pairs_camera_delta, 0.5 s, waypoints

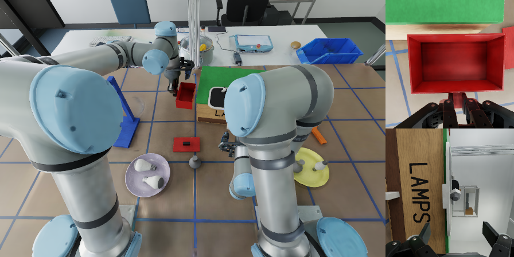R 217 -53 715, 16 -78 60, -1 -61 -79, 88. L -87 -178 846, 3 55 83, -16 82 -54, 15. Camera 750, -2 -55 -83

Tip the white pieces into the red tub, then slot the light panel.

R: position x=+3 y=-16 z=+16 rotation rx=+0.0 ry=-0.1 rz=+0.0 grip=-47 | L: position x=+0 y=+0 z=+1 grip=-15
